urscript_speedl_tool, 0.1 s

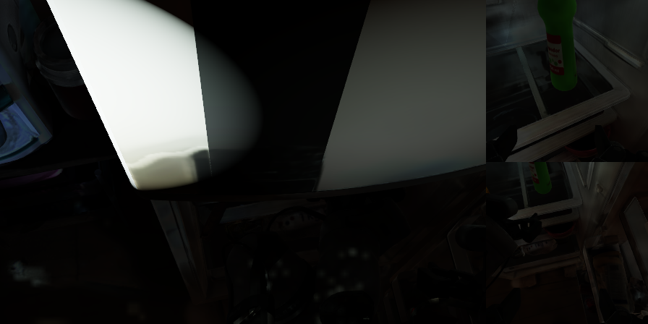R 306 835 190, 3 88 48, 100 0 -6, 89. L 192 990 403, 17 58 80, 97 6 -25, 89. Camera 1091, 0 92 39, 100 0 0

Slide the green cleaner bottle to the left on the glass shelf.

speedl(in_tool([0.000, 0.000, 0.000, 0.00, 0.00, 0.00]), a=5) # right
rq_move(0) # right
speedl(in_tool([0.050, 0.014, 0.131, -0.02, 0.19, -0.05]), a=5) # left
rq_move(0) # left
